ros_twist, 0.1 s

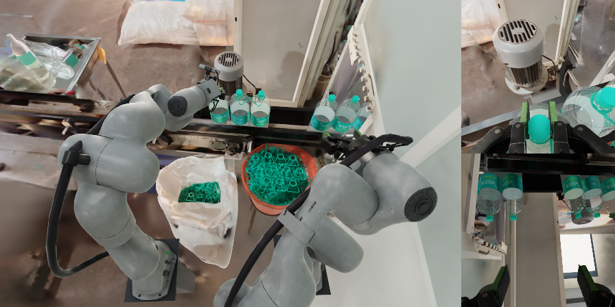R 247 -356 537, 83 4 -56, -2 100 3, 87. L 639 14 338, 75 -36 -55, -43 -90 1, 27. Camera -183 -24 1182, 50 -1 -86, -3 -100 -1

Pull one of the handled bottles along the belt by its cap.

right_twist: {linear: {x: 0.000, y: 0.000, z: 0.000}, angular: {x: 0.00, y: 0.00, z: 0.00}}
right_gripper: {position: 0.087}
left_twist: {linear: {x: 0.000, y: 0.000, z: 0.003}, angular: {x: 0.00, y: -0.03, z: -0.01}}
left_gripper: {position: 0.000}
